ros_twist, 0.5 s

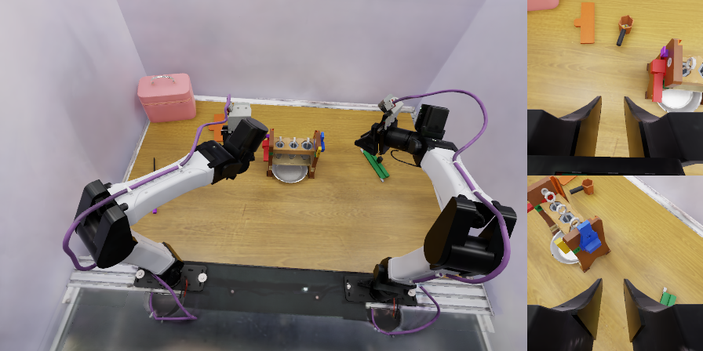R 396 -241 205, 61 71 -37, 76 -65 0, 29. L 339 127 203, 86 10 -49, 12 -99 -1, 29. Camera -171 36 843, 54 2 -84, 6 -100 2

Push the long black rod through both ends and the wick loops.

right_twist: {linear: {x: 0.000, y: 0.000, z: 0.000}, angular: {x: 0.00, y: 0.00, z: 0.00}}
right_gripper: {position: 0.030}
left_twist: {linear: {x: -0.045, y: 0.115, z: -0.043}, angular: {x: 0.01, y: 0.16, z: 0.08}}
left_gripper: {position: 0.029}
